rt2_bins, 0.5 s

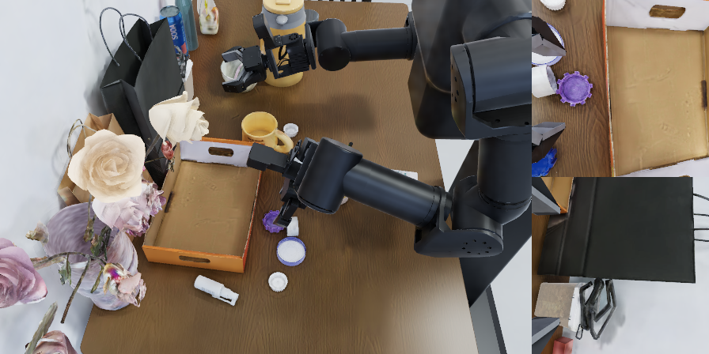R 471 -242 168, 96 12 -25, 13 -99 2, 107. L 289 105 72, 34 -4 -94, -13 -99 0, 78. Camera 275 698 950, 5 -61 -79, -100 -7 -1

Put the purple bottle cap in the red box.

0 128 128 128 128 128 128 0 139 127 101 128 128 128 70
